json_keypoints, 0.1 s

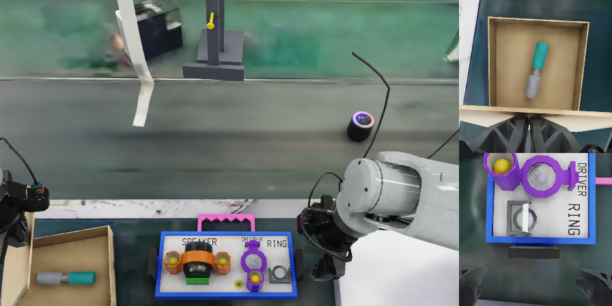R 305 -164 97, 0 26 -97, 100 0 0, 78. L 283 347 207, 1 1 -100, -98 -21 -1, 0. Camera 0 11 855, 58 -1 -81, 0 -100 1
{"right": {"points": [305.2, -194.3, 213.3, 255.9, -163.4, 97.4, 354.0, -163.8, 97.1]}, "left": {"points": [281.5, 345.7, 327.5, 273.2, 344.5, 207.4, 292.7, 348.8, 207.6]}}

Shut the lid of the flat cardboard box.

{"right": {"points": [305.3, -194.3, 213.3, 255.6, -163.4, 97.5, 354.4, -163.8, 97.2]}, "left": {"points": [287.9, 301.6, 284.3, 278.1, 300.2, 164.3, 297.7, 304.2, 164.3]}}
